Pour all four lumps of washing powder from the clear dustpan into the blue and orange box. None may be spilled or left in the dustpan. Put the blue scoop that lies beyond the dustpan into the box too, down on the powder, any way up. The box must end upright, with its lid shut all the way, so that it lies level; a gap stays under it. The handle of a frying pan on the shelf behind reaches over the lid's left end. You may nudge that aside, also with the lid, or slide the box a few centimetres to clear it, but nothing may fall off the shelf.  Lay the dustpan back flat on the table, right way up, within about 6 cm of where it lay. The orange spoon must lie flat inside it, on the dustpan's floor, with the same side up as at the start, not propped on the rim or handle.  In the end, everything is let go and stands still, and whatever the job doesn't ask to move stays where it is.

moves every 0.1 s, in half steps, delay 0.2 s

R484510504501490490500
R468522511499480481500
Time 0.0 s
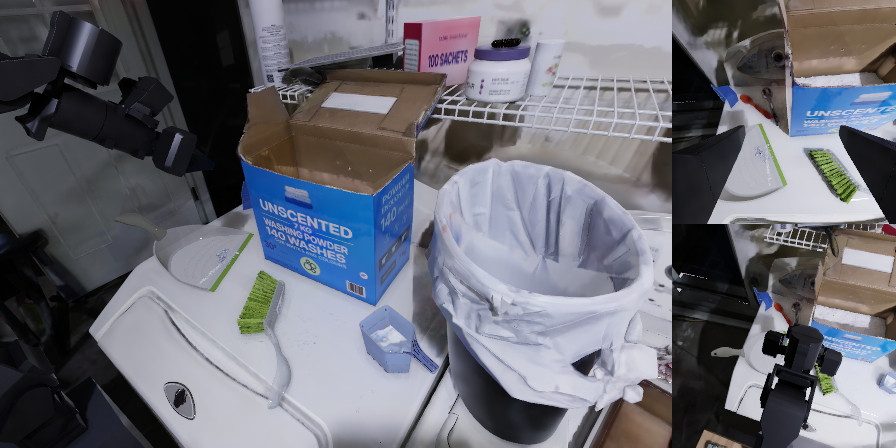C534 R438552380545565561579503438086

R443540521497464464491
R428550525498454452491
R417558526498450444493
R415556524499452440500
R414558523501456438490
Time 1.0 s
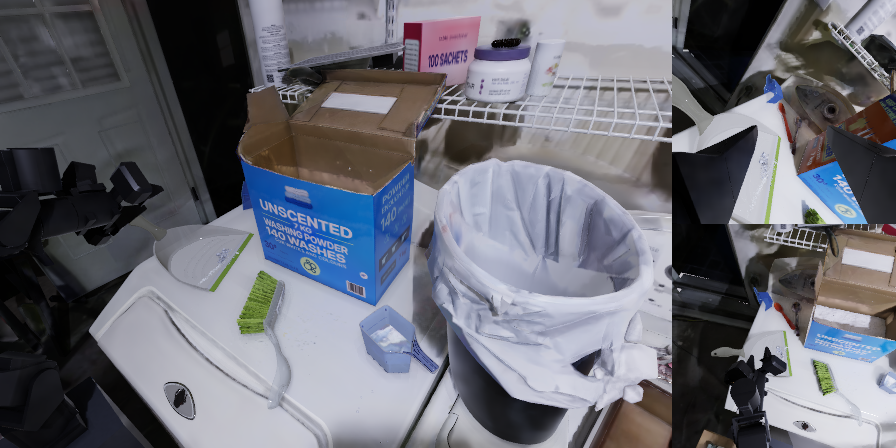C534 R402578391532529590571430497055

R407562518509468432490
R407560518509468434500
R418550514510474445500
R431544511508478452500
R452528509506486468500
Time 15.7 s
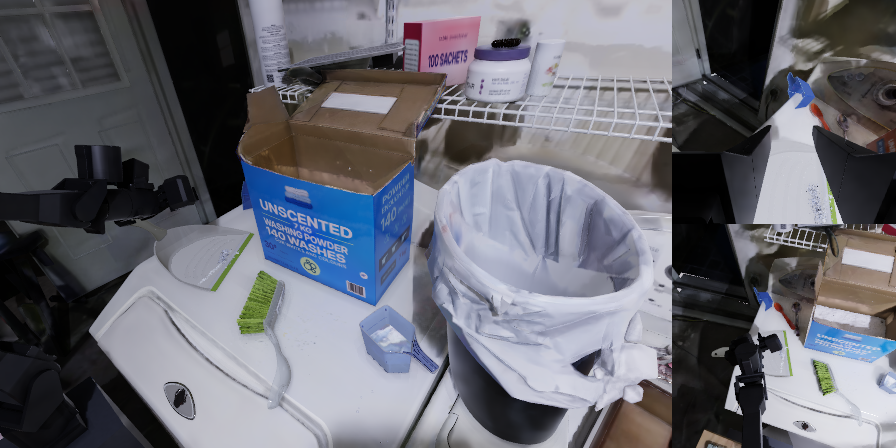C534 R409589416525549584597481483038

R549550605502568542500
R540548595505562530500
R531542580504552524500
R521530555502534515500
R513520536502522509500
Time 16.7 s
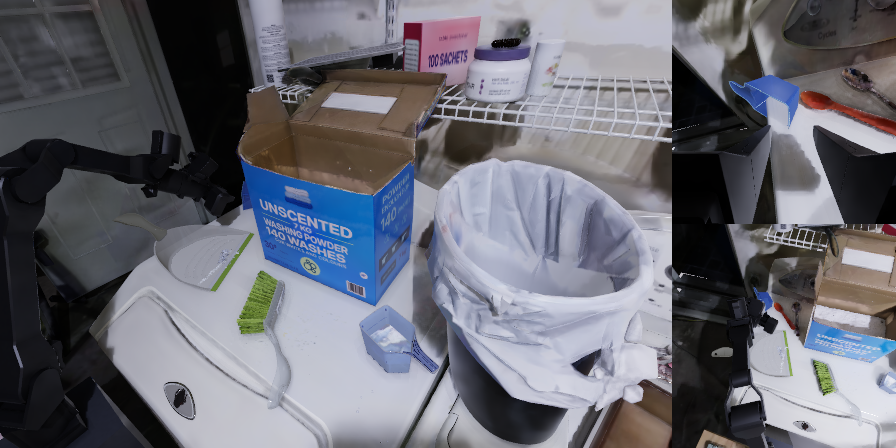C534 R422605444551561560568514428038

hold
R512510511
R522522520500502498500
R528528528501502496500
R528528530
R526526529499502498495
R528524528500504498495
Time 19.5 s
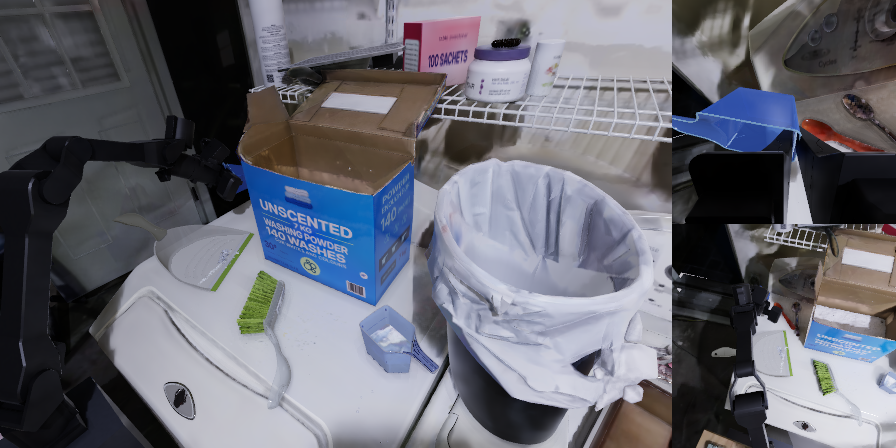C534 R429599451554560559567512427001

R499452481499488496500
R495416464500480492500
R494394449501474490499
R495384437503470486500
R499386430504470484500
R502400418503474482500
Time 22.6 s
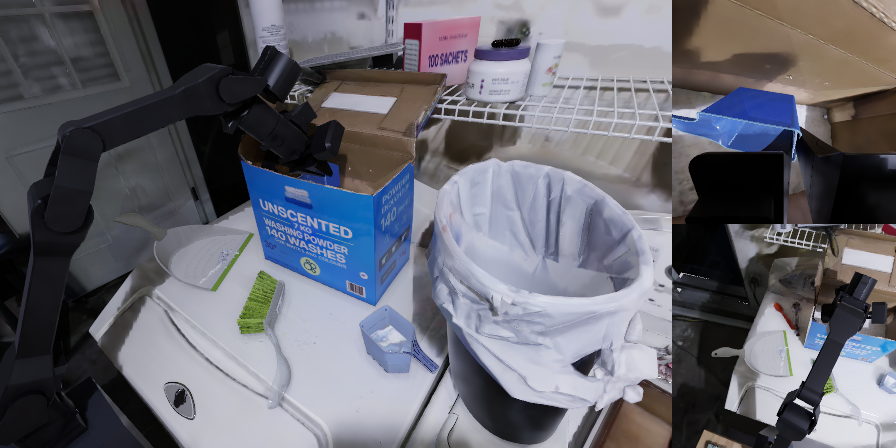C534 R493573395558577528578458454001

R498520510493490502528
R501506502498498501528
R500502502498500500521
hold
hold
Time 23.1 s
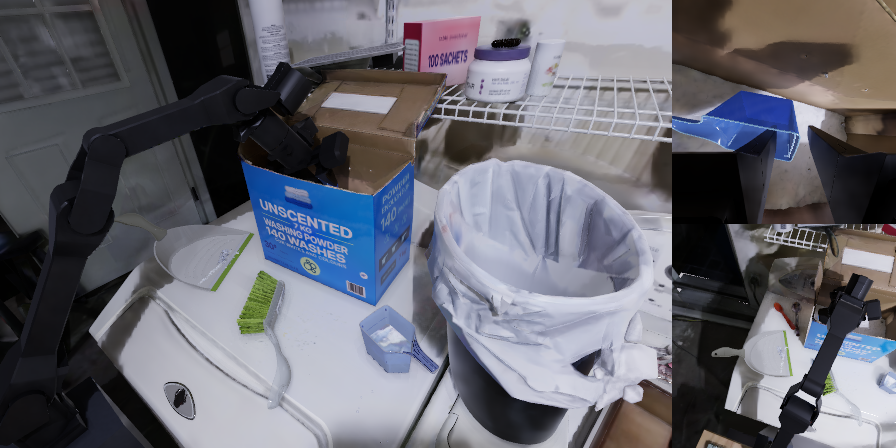C534 R493578397554580527582457463030

hold
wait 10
R498484493504506499500
R495466486509514498500
R494458484513518497500
R494452484516520496500
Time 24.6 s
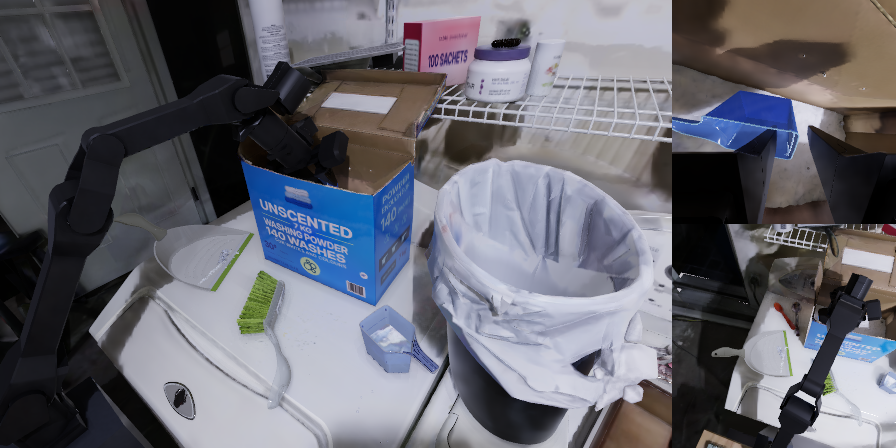C534 R493575396556579527581457459028

R492444483527524501500
R490434483538530504500
R467424475543518509500
R444424469541504510500
R409440475529488509500
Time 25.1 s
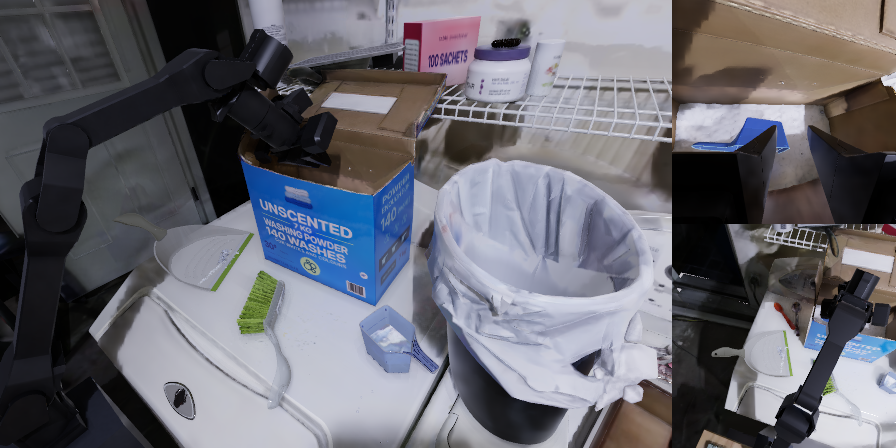C534 R489560391561572533569471434028

R385454481519482505500
R370476494510476501505
R366490501503472497505
R368510522493472494505
R373524538489472493500
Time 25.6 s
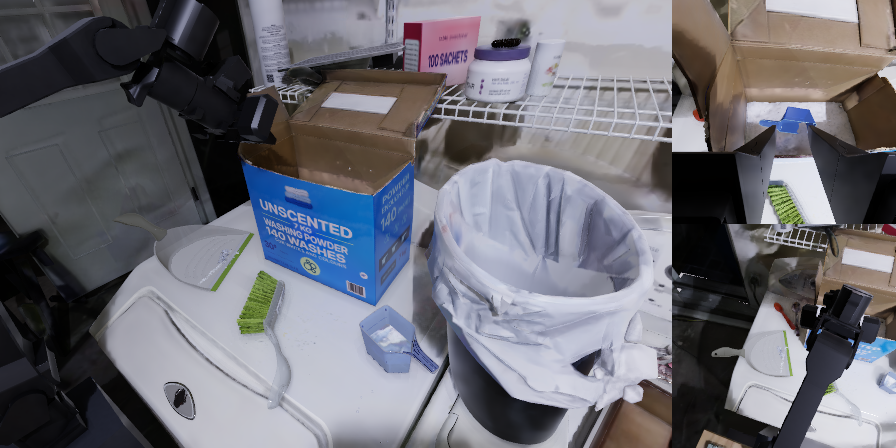C534 R461549388551567553580485442032

R393544557484474492500
R408558571479476493500
R429574585475478492500
R442582589473478493500
R462590592472476497500
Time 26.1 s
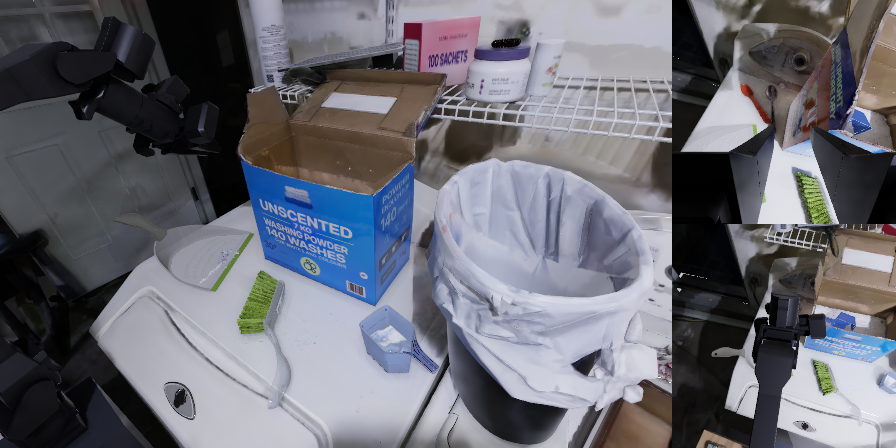C534 R436558401544571555589474463032

R476592593471472499500
R502596589476468506500
R519598587481464512500
R540600578487466517500
R547600574491464520500
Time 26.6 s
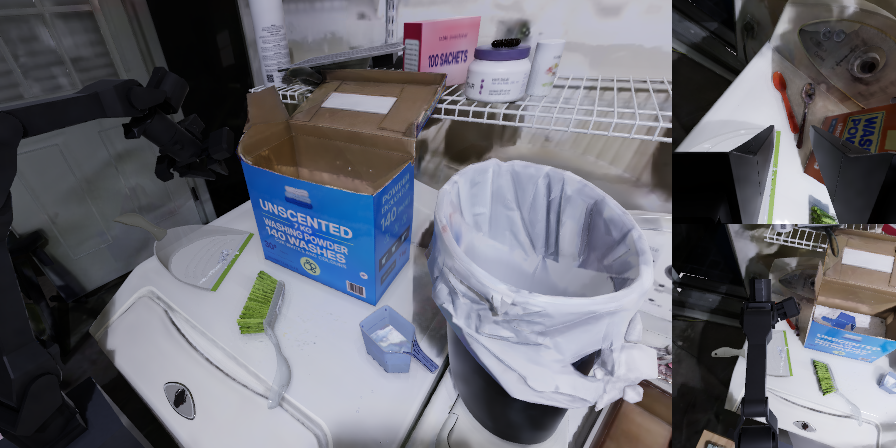C534 R430582423531583546595469493032

R552588557497470520500
R551578542503478521500
R539554524504488516500
R527532515503492511500
R513514507501496504500
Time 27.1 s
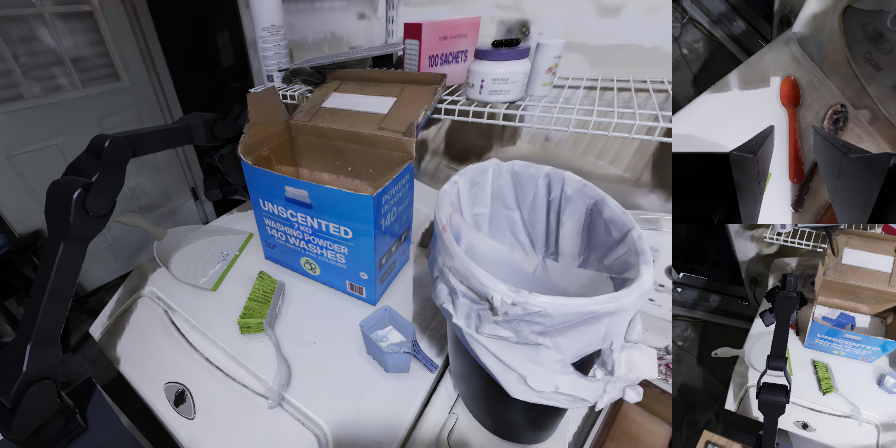C534 R443606437502588548598488517032

R503504503
hold
hold
hold
hold
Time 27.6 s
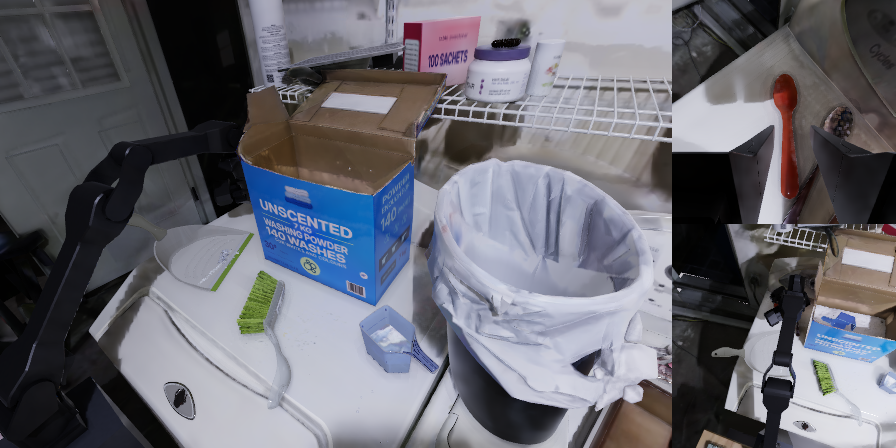C534 R445608438500587549598489519032

R499516506501498502500
R497530514501496504500
R497544518502498509496
R497546518503498511500
R500536516503498511500
R501532511501500511500
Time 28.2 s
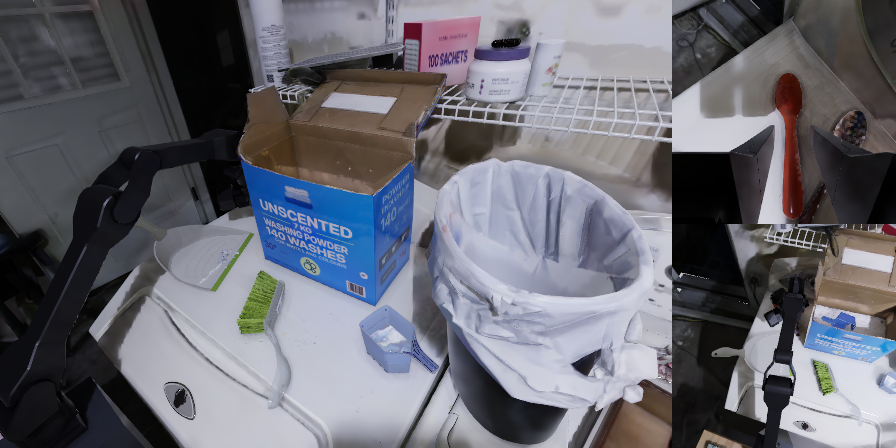C534 R444615441495586550598493521025

R503518505
R500512502
R500506500500500500473
R500504500500500500473
R500500502500500500486
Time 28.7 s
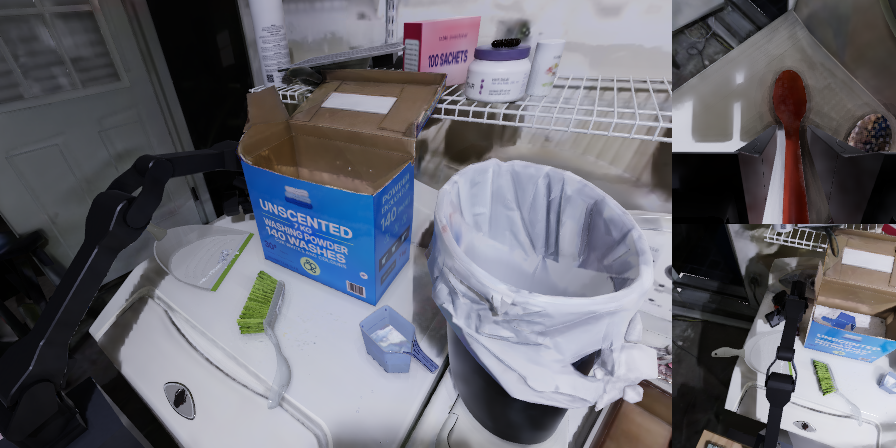C534 R444620442491586551598498520021

R500502500500500500488
R502500500500500500488
R500502498500500500488
R499480498501500496490
R499464496501502494490
R500446494502502492490
R500438492502502490490
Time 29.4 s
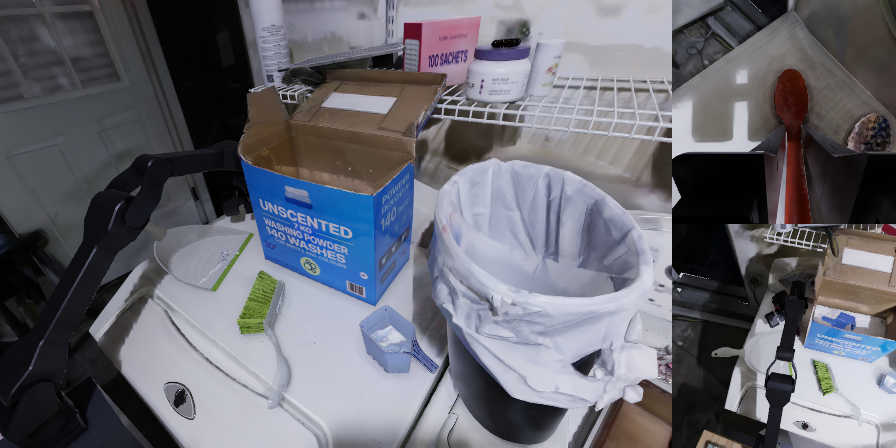C534 R444617442493586551598496520012

R500452492502504490490
R499466496502502492490
R499486498
R500496498
hold
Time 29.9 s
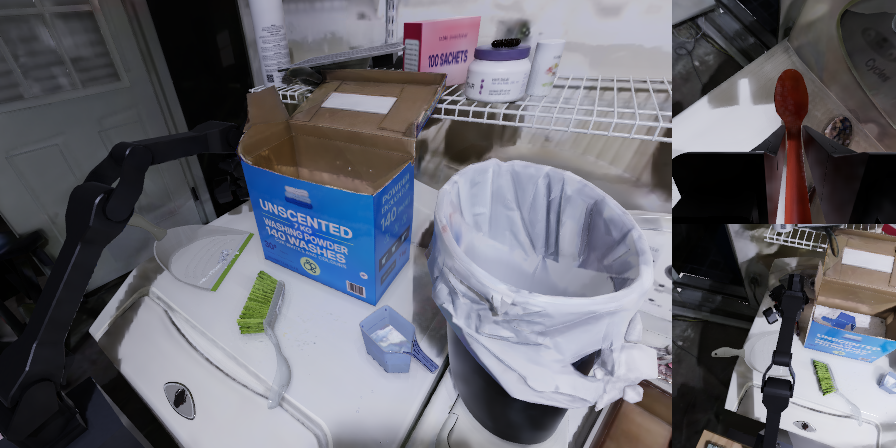C534 R444606441499585552598490518012

hold
hold
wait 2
R482498483496508499490
R463496466494518499490
R434498434494534500490
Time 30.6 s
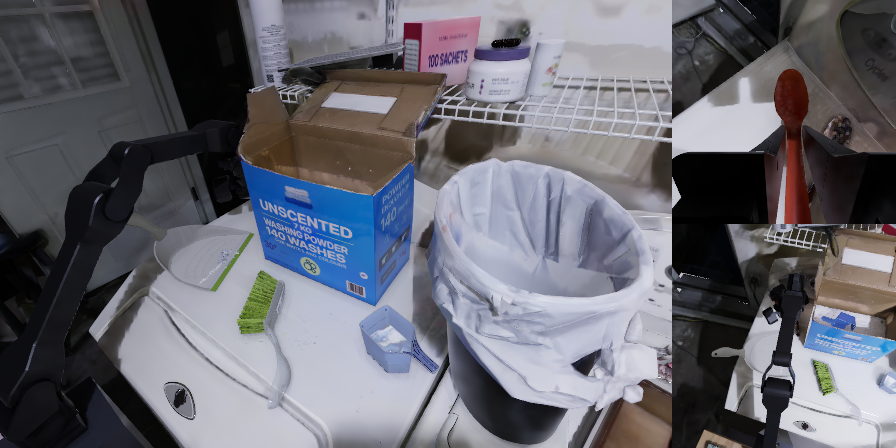C534 R443606439500586552598490517012

R418498407495546503490
R424504384500554508490
R439510373505556512490
R461532387507546512490
R476546409509536513490
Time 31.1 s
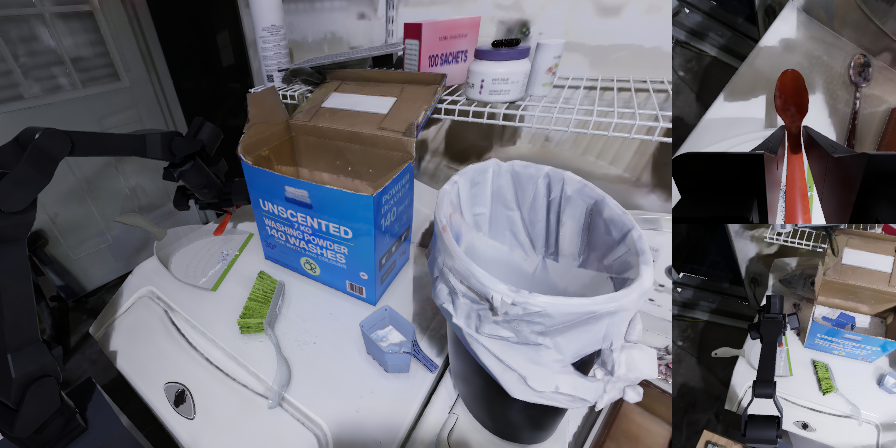C534 R427605419515587546598492484012

R490550450506520508490
R497548479503508503490
R499542498
R500540502
R501522502500500500516
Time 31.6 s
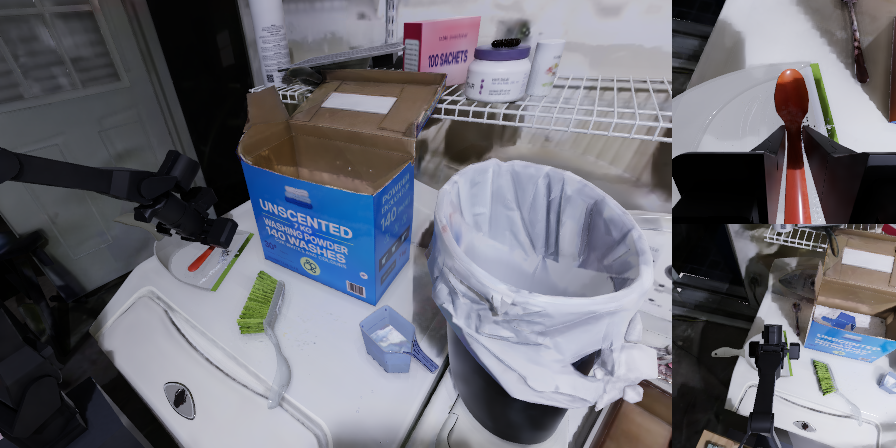C534 R423616403520586547593499462012

R500510500500500502516
R498502500500500500515
hold
hold
hold
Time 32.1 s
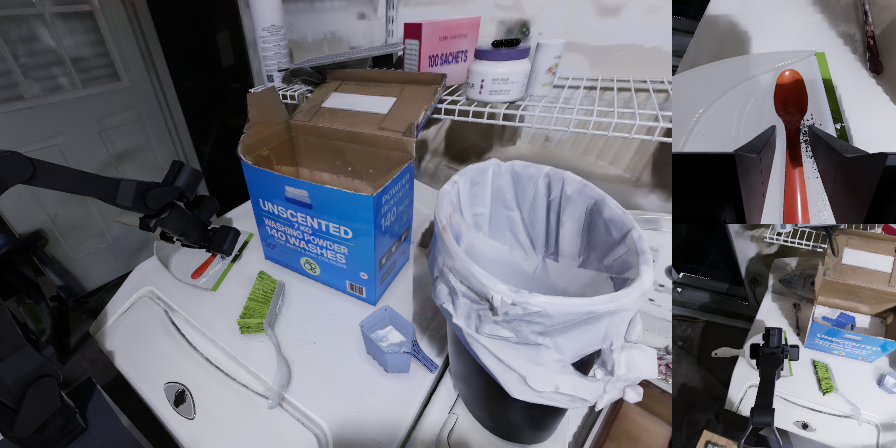C534 R423619404520586547593499462028

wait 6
R497472495
R497446489498500501500
R495416495505502497494
R497400503513506491494
R507388537532512479485
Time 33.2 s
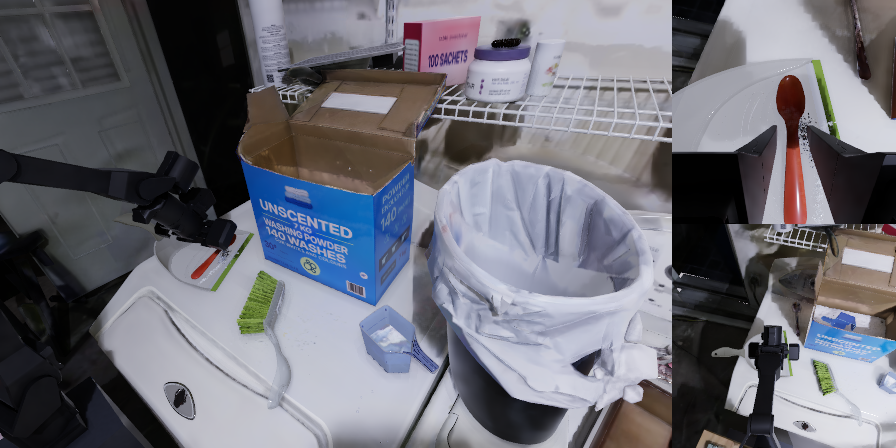C534 R422610402520586547593499462024

R519384565549518471490
R530390584561520470487
R537394590567520472500
R545400590568518476500
R547402590568516478500
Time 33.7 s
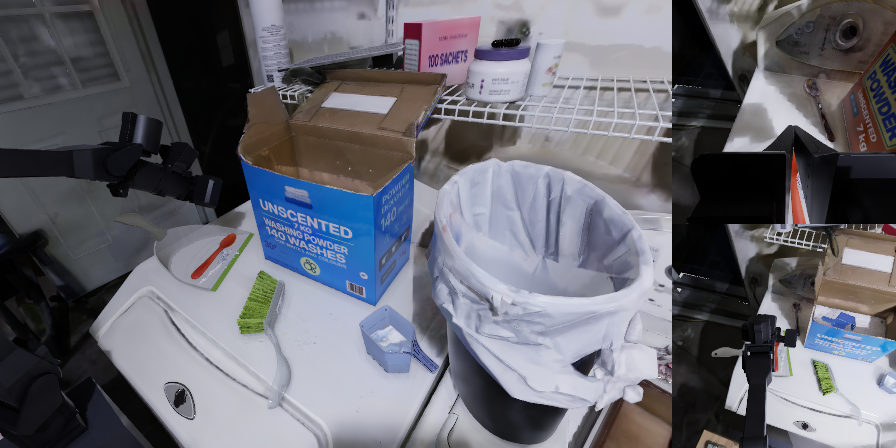C534 R428583419545553572586498449000

R550404589569514480500
R548402589573512481500
R548400587575508482500
R551400585575504482500
R557402576573500479500
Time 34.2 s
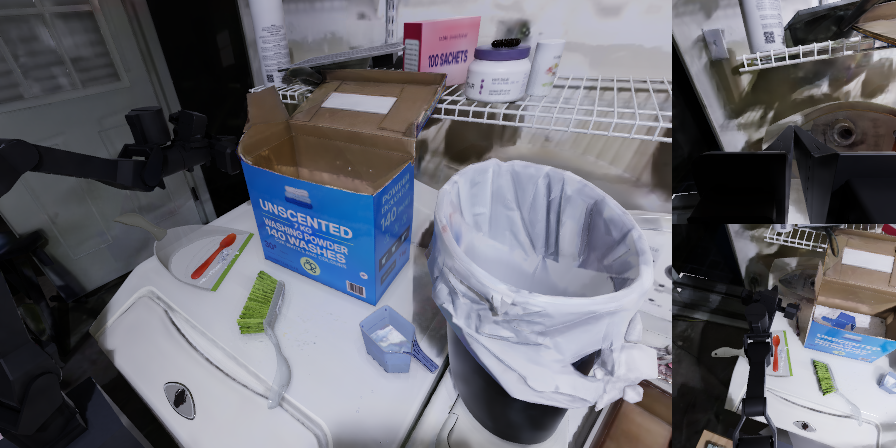C534 R438562441558501582581515443000

R562404572572498477500
R569426546557494477500
R573444523545492478500
R565468502527492484500
R554480489515492489500
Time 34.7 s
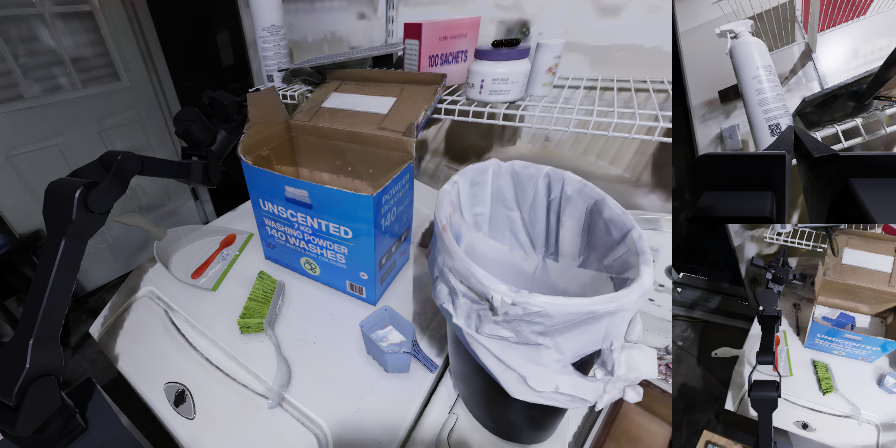C534 R455541458552447567585531458000

R547488485503496488500
R547488485498500485500
R533482494491508479500
R521474499484518475500
R516472500477526476500
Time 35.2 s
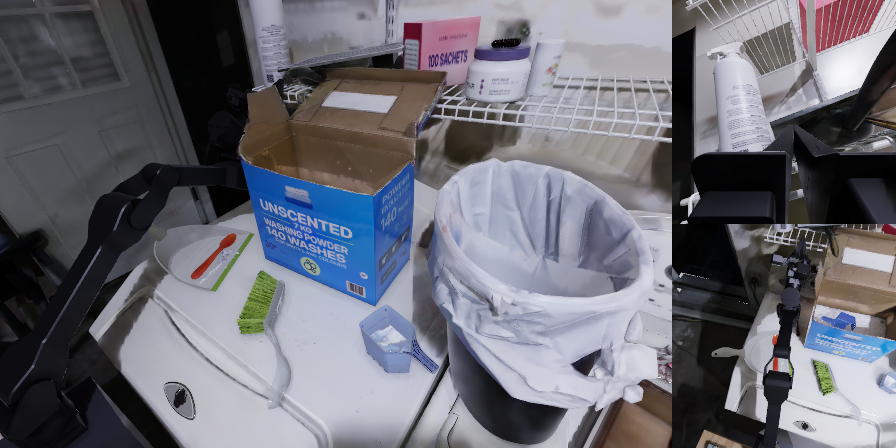C534 R468538457542436565590524464000

R513470499476528480500
R517474492478528488500
R519472484479528495500
R514472479484526498500
R500500500500500500500
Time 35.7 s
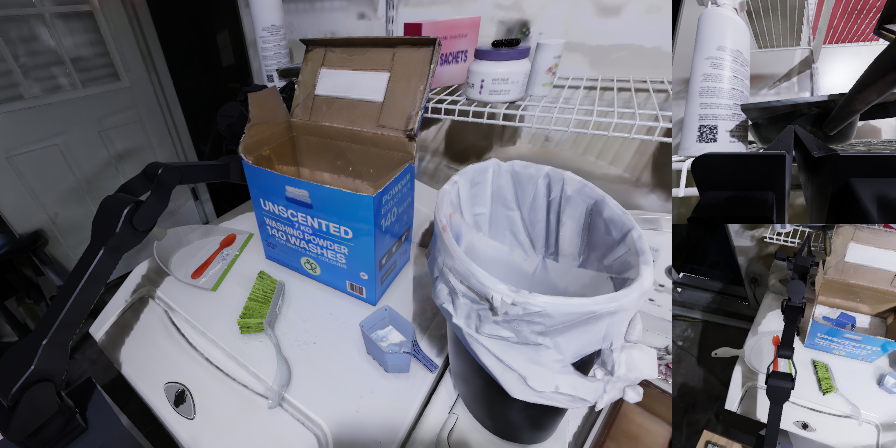C534 R474537458548446569583501444000

R500500500500500500500
R505534514493500504500
R502522507
R503518505
R503518505495500503500
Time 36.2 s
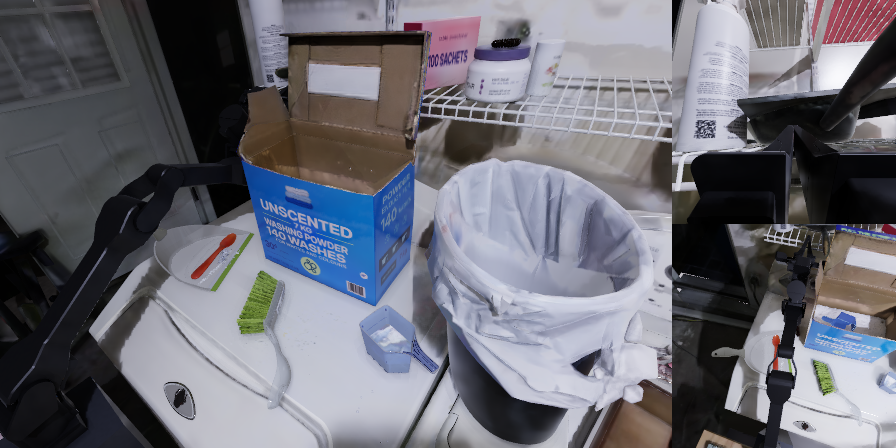C534 R474540459546445570584503446000

R502518507495500503500
R502520507495500503500
R500518506
R502520507
R502520507
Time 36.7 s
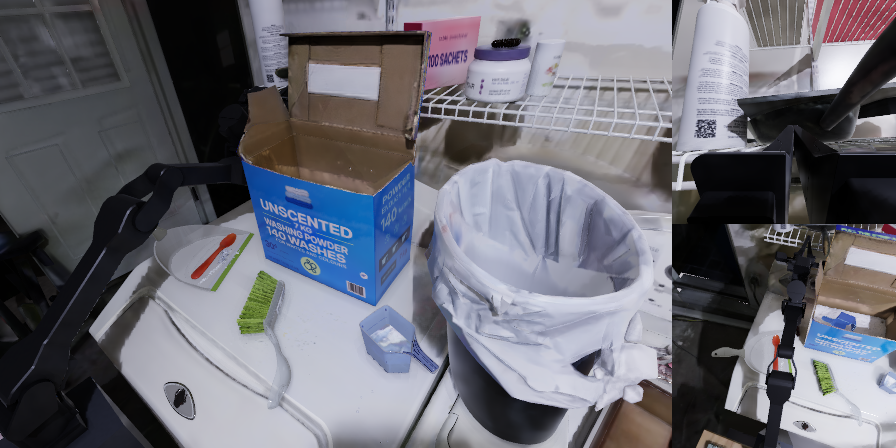C534 R474541459547446570584503446000

R502520507
R500506500498498501500
R495492495500498500500
R492484492504496499500
R491476487508496500500
R495466488507498498500
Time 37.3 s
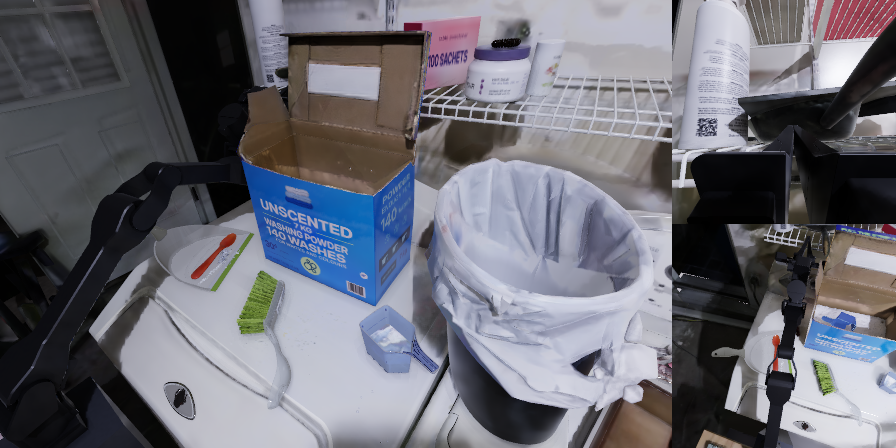C534 R473541459546447571585503447000

R502462490505502495500
R510482492493512496500
R517504492480520497500
R517512492476522498500
R515508489478520498500
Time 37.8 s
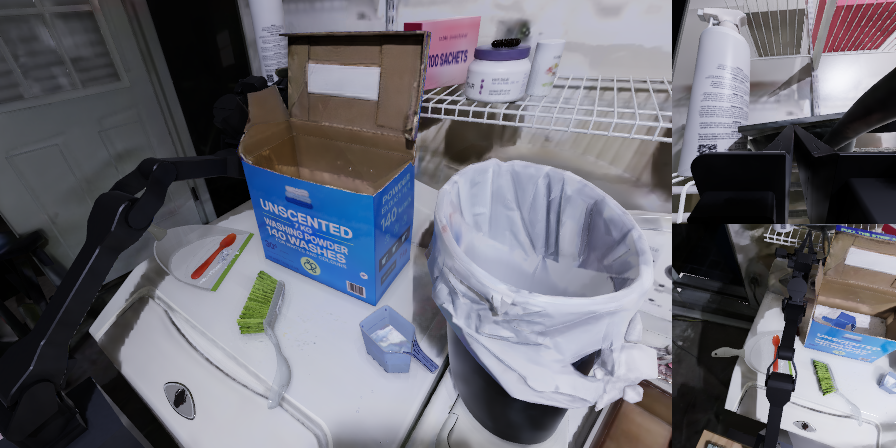C534 R474536457548448570582500443000

R506502493488510499500
R501494494
R500494498
R500496498
R500496498
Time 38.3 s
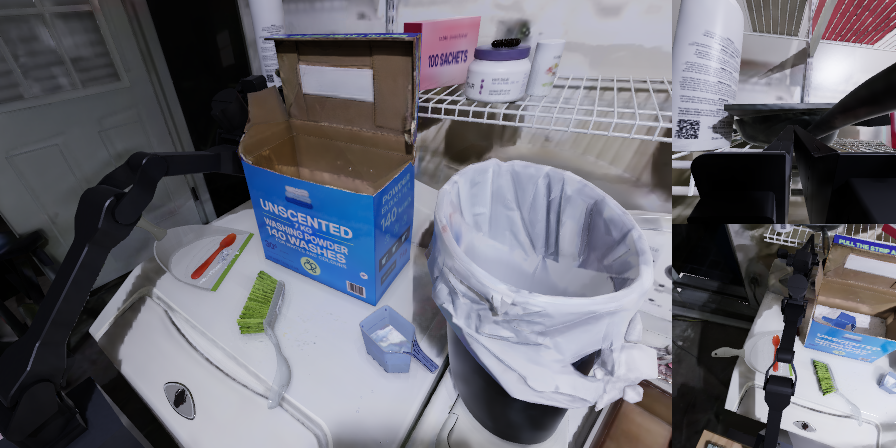C534 R475537456553454571578493437000

hold
hold
R483492508507492504500
R466484520515482508500
R450476525518478511500
R440476526518480511500
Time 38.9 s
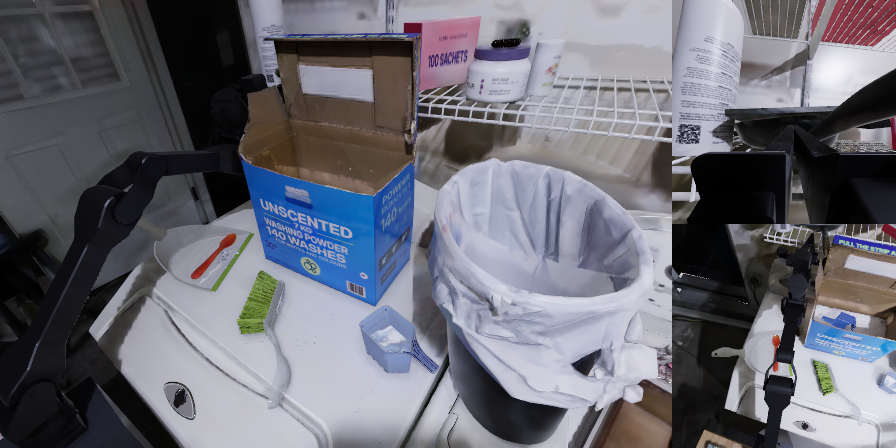C534 R473535457551452571580498440000

R440476524514488510500
R443474523510494509500
R443464506500502508500
R440452491492508508500
R455432451482512508500
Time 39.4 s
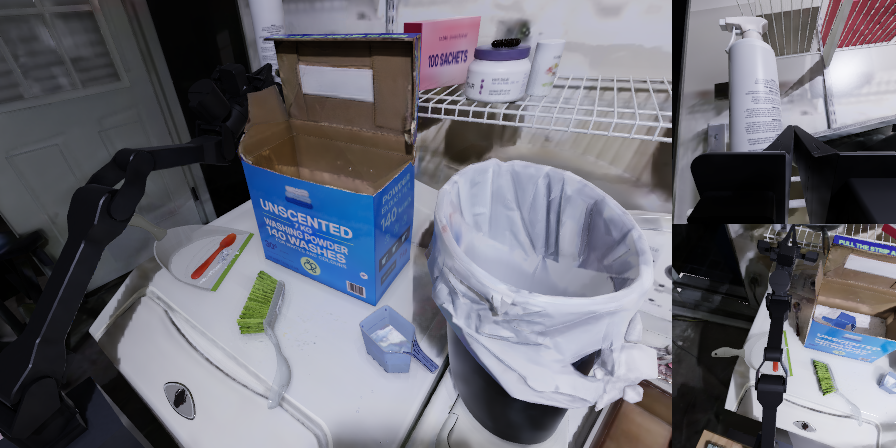C534 R458528463549449571585510448000

R475422419472516505500
R508430403472512503500
R530440400476506504500
R549454405480502507500
R556458411482500508500
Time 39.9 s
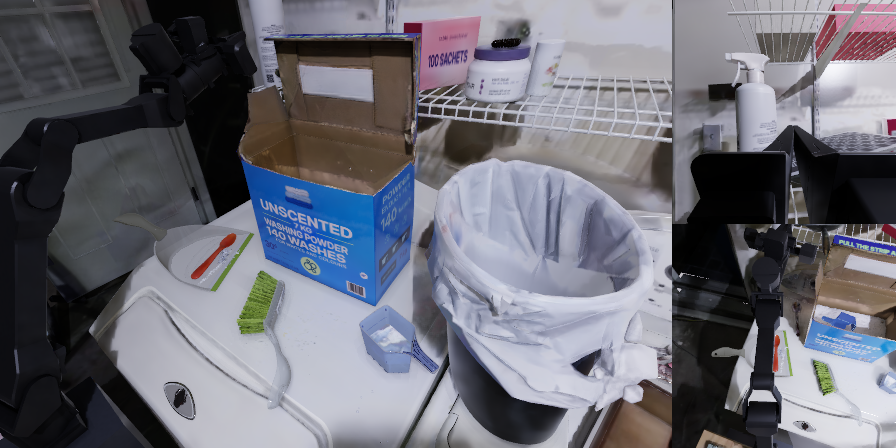C534 R454509444558465574579502439000

R561464423485496509500
R567472432487496511500
R579482442486494513500
R588492448486492515500
R580514463486498515500
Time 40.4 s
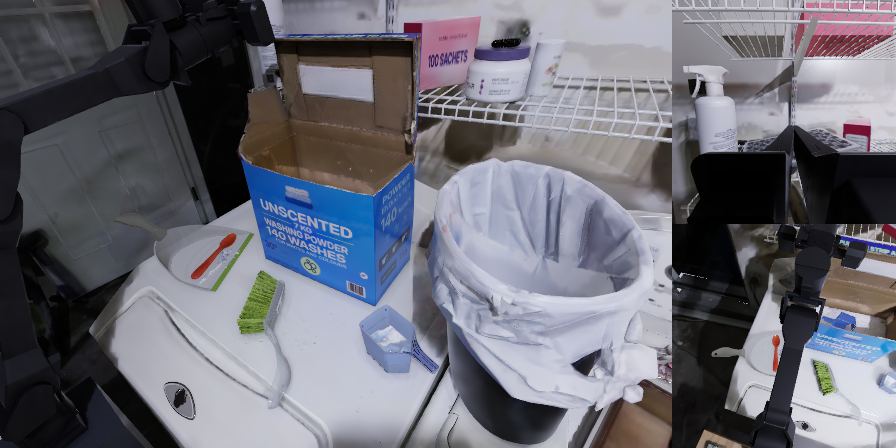C534 R471500424559480578580502440000

R566532478486504513500
R539538491488510507500
R524536496489512503500
R512534501492512500500
R510530501494510500500
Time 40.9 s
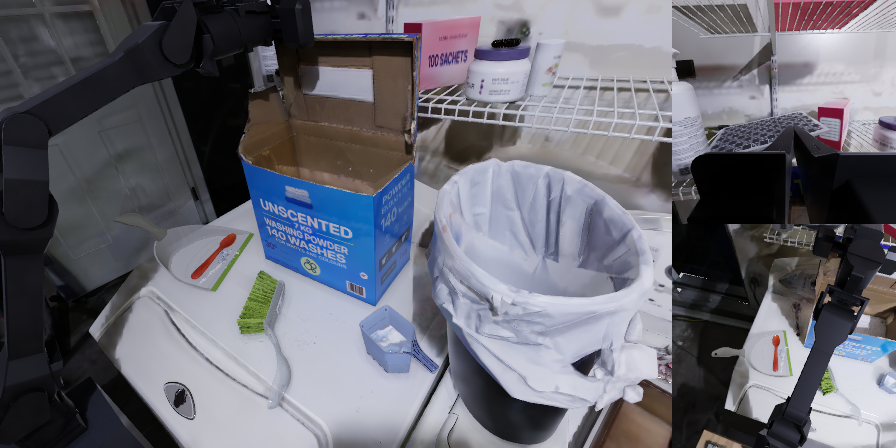C534 R485506418563494578578502437000

R499524487490506506500
R486520476487502509500
R481522468484500513500
R479524468484500514500
R478526465481500516500
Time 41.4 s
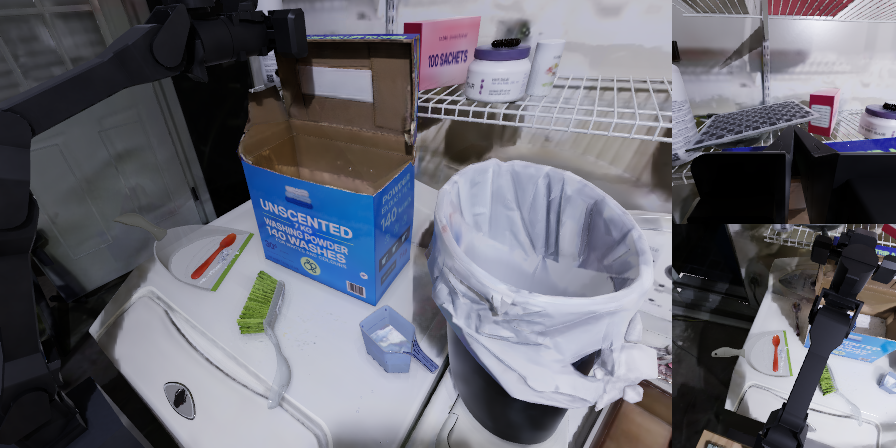C534 R484510415566500575575500434000

R476528463479500517500
R472538458476500521500
R469550451473500526500
R469560451471500526500
R471566453471500526500
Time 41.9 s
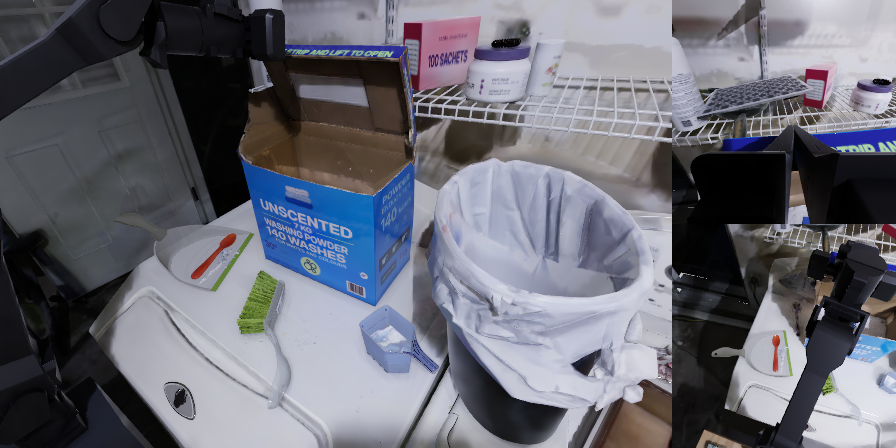C534 R477514404565521573575500433000

R475572461476500523500
R478580465478500521500
R484588475481500516500
R488594481484500513500
R495588495489500510500
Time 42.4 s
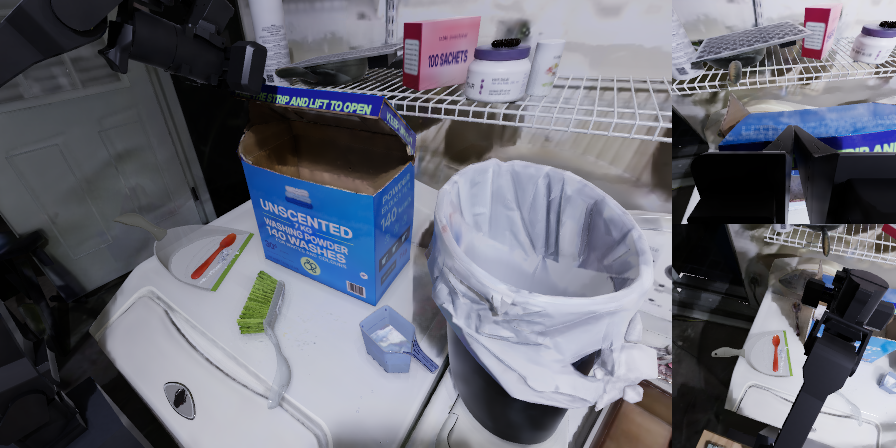C534 R469528392559546566574500433000

R499570498497500505500
R502548500
R504538501
R501532502
R501530502
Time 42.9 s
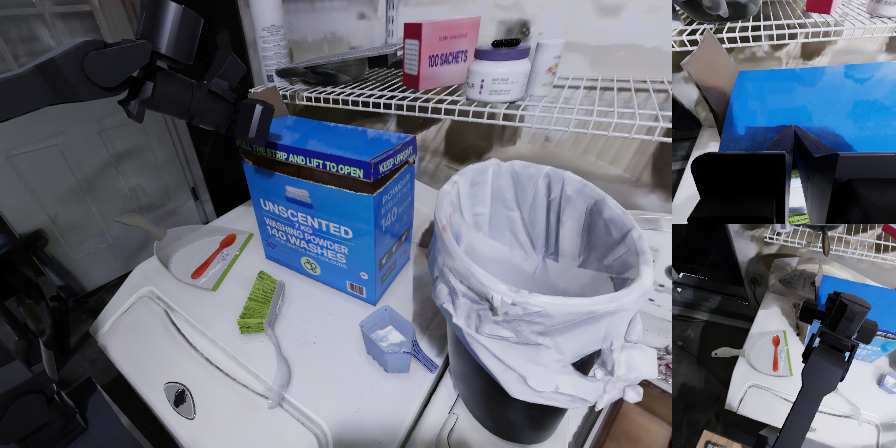C534 R468547391556554563575500433000

R501518502
R500512502
R500510500
R502510500
R502512500
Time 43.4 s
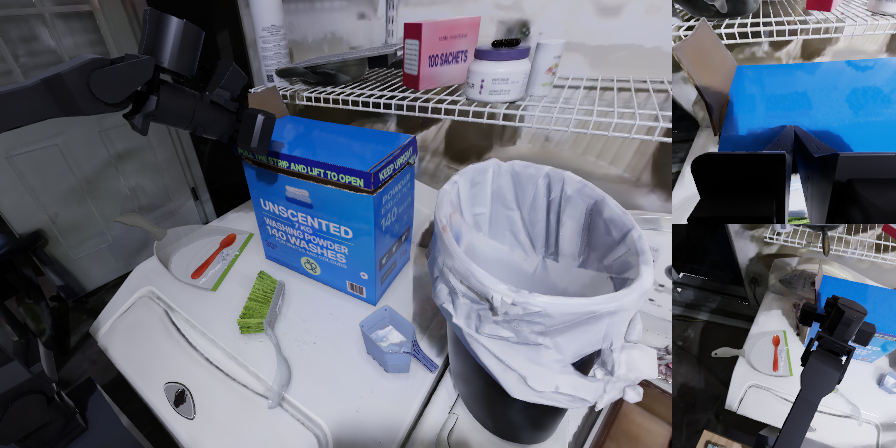C534 R468548391557552564575500433000

R501510502
R500508500
R500508500
R502510500
R500508502
R502510500
R502508500
R497484495498500501514
R494464492498500501507
R476446471498500501527
R463432451500500500517
R450450436500500500539
R444462430500500500521
R458480446500500500521
